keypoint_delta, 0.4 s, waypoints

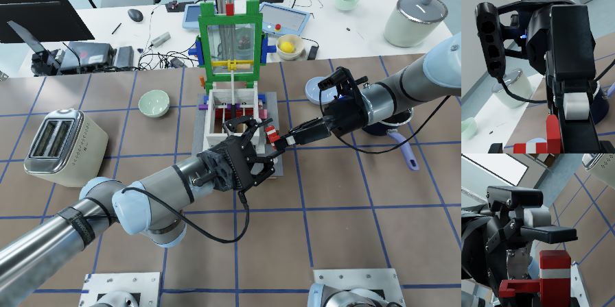R 83 417 211, -92 22 -31, 1 83 55, 19. L 70 412 225, 81 23 54, 37 51 -78, 66. Camera 795, -5 91 41, 100 6 0

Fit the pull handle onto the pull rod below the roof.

R500499501501517509500486489 L501502499480469542520524458
